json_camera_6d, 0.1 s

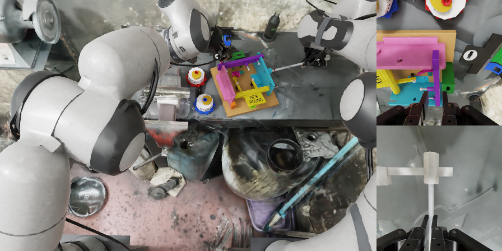R 453 -245 1018, -2 29 96, 27 92 -27, 8. L 139 -259 952, 54 19 82, -27 -89 38, 24. Camera 922, 1 -39 -92
{"right": {"position": [0.453, -0.245, 1.018], "rotation": [0.963, -0.251, 0.099, 0.269, 0.924, -0.271], "gripper": 0.008}, "left": {"position": [0.139, -0.259, 0.952], "rotation": [-0.799, 0.423, 0.428, -0.268, -0.887, 0.376], "gripper": 0.024}}

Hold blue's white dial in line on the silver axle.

{"right": {"position": [0.449, -0.244, 1.018], "rotation": [0.963, -0.251, 0.099, 0.268, 0.925, -0.269], "gripper": 0.000}, "left": {"position": [0.139, -0.259, 0.952], "rotation": [-0.799, 0.422, 0.427, -0.267, -0.887, 0.376], "gripper": 0.023}}
